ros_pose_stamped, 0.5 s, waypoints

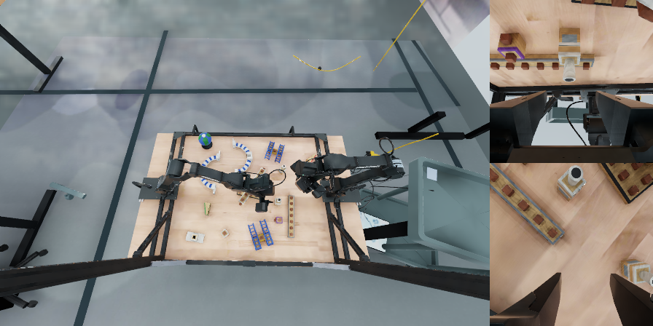R 3 -245 170, 0 24 -97, 77 61 16, 37. L -53 -109 116, -8 -72 -69, 99 -10 -1, 54. Camera -290 22 1046, 41 1 -91, 2 -100 0
right_pose: {position: {x: 0.0031, y: -0.2450, z: 0.1704}, orientation: {x: -0.424, y: -0.897, z: -0.112, w: 0.050}}
right_gripper: {position: 0.0367}
left_pose: {position: {x: -0.0526, y: -0.1093, z: 0.1158}, orientation: {x: 0.682, y: 0.616, z: -0.295, w: 0.262}}
left_gripper: {position: 0.0539}

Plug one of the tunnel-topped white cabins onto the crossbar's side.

right_gripper: {position: 0.0371}
left_pose: {position: {x: -0.0599, y: -0.1522, z: 0.0422}, orientation: {x: 0.674, y: 0.608, z: -0.313, w: 0.279}}
left_gripper: {position: 0.0530}
